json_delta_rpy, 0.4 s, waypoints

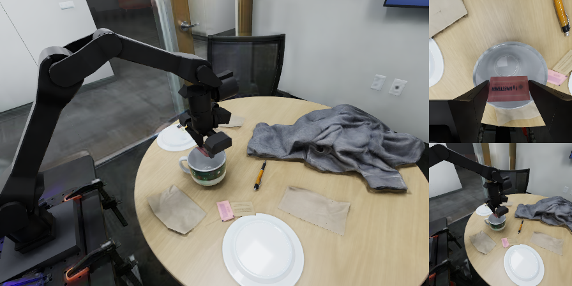R 436 26 112, 0 1 -100, 7 -100 -1, 53. Camera 239 -421 531, 35 69 -63, 86 -51 -8

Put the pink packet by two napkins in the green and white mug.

{"arm": {"position": {"x": 0.5, "y": -3.9, "z": -58.9}, "rotation": {"roll": -0.1, "pitch": -0.7, "yaw": -0.9}, "grip": 0.54}}
